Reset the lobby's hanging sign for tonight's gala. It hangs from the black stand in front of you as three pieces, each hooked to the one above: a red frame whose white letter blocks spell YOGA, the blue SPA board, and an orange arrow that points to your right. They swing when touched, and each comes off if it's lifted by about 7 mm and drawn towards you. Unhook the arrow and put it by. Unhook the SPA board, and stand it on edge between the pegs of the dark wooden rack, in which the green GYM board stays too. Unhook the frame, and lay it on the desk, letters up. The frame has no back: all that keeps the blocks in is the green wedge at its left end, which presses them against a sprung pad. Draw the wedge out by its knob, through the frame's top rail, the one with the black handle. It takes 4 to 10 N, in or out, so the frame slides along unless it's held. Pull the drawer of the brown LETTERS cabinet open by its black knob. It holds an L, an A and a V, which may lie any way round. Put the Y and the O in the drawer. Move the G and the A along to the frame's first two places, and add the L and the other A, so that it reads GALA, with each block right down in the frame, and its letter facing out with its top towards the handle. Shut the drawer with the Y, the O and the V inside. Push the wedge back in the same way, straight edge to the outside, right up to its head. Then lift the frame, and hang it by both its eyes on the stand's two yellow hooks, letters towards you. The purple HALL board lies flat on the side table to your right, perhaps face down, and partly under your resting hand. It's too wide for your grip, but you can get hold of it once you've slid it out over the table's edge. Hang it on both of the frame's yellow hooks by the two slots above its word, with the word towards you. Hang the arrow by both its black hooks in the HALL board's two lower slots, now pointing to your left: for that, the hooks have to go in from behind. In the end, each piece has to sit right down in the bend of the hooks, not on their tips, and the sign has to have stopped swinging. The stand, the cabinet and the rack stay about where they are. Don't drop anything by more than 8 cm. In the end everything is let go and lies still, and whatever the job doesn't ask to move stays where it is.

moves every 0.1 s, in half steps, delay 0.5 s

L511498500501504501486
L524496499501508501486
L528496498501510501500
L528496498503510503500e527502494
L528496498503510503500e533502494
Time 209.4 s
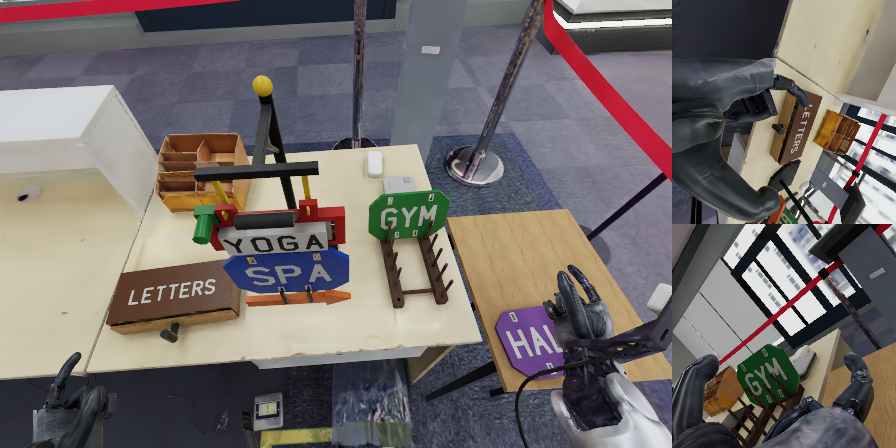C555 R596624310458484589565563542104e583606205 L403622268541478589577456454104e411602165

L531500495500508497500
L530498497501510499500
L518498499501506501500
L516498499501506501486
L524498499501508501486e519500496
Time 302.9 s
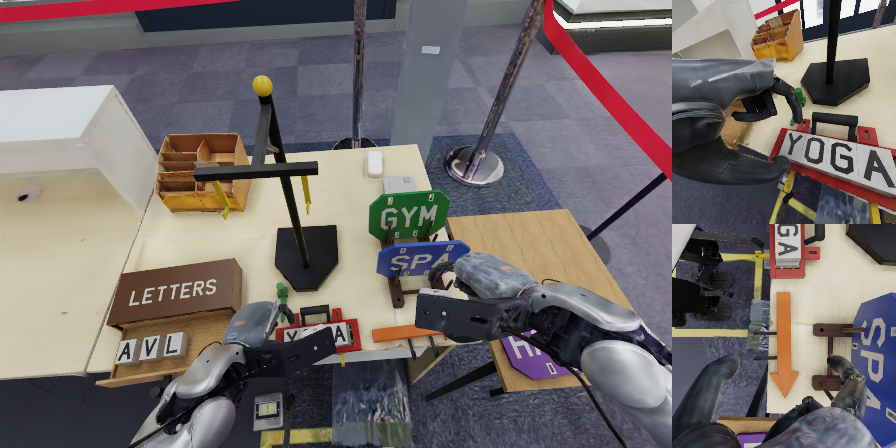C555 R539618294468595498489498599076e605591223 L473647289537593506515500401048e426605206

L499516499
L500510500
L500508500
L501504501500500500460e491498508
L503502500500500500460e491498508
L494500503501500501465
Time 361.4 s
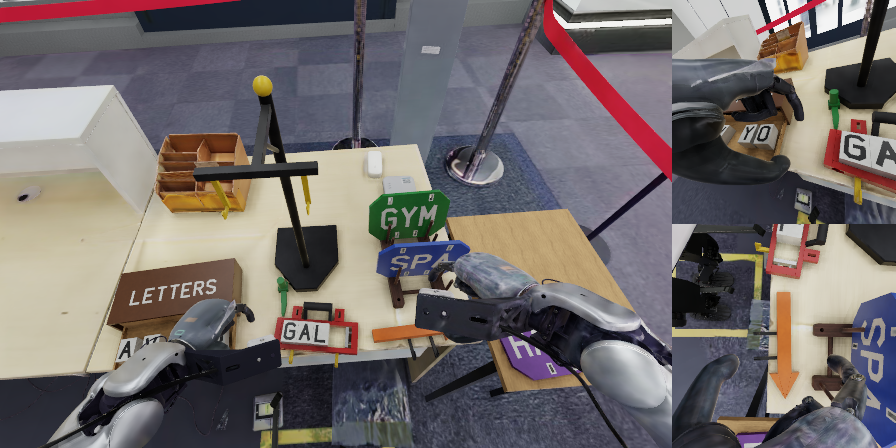C555 R539618294468595498489498599077e605591223 L453644287530595505502504400050e403602206

L472498496
L472498496
L469498496
L473498498
L475498496499498501500
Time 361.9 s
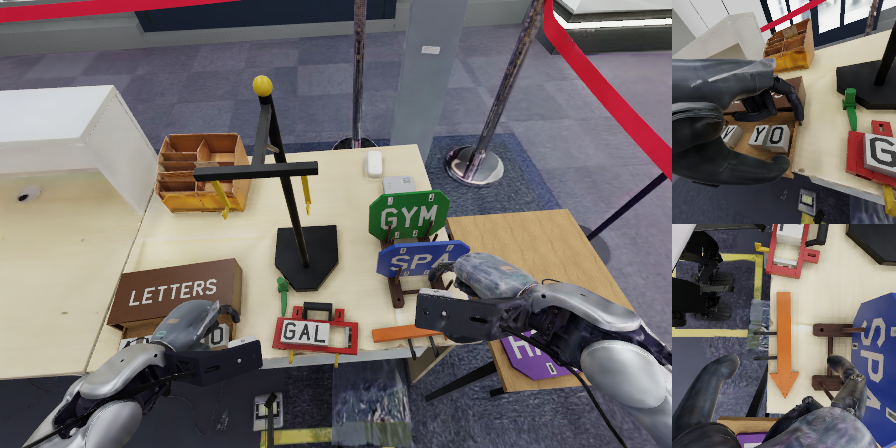C555 R539618294468595498489498599077e605591223 L446643287530595505503504400050e399601204

L475498496
L470500498
L470500498
L470502498
L470502498499498499500
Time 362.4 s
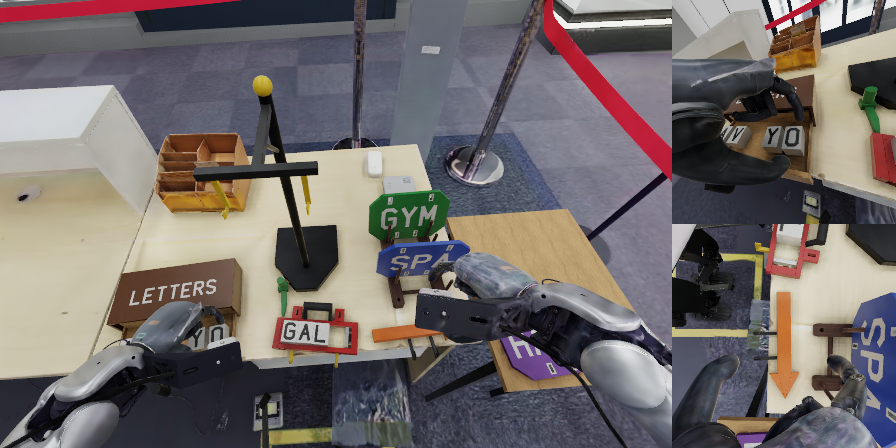C555 R539618294468595498489498599077e605591223 L439643286530595505503504400050e394600202

L469500496
L475500496
L475502496
L472502496
L469502496
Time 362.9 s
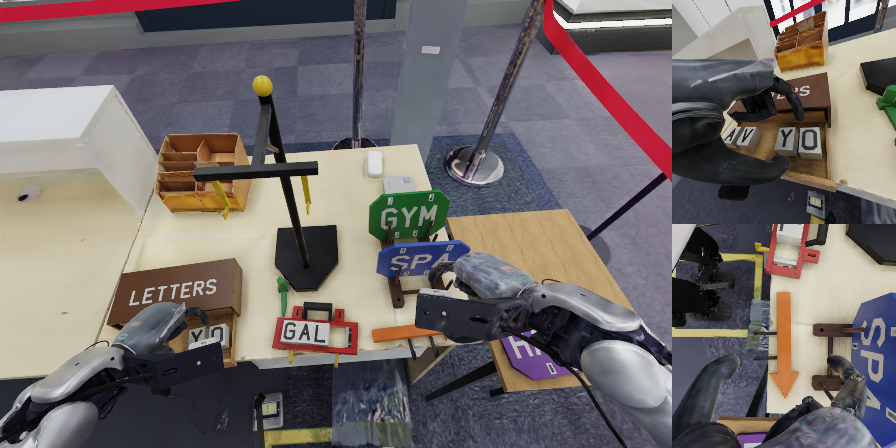C555 R539618294468595498489498599077e605591223 L431643285530595504504503400050e390598201

L470502498499498501500
L470502498
L470502498
L469502496
L473500498
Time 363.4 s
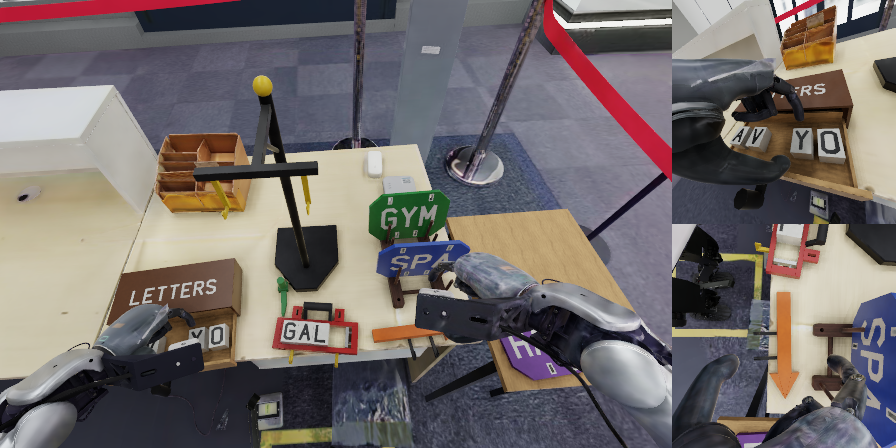C555 R539618294468595498489498599077e605591223 L425643285531595504504503400050e387596199

L473502498497498500500
L473502498
L472502496
L470502498
L469502496
